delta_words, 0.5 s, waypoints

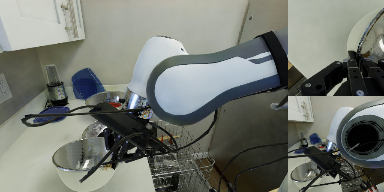R -76 331 281, -35 93 -13, -85 -26 46, 10. Camera 505, 1 41 91, 100 -2 0

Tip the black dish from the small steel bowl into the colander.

R right 69 down 73 near 26 tipaway 16 ccw 11 tipright 3 close 10
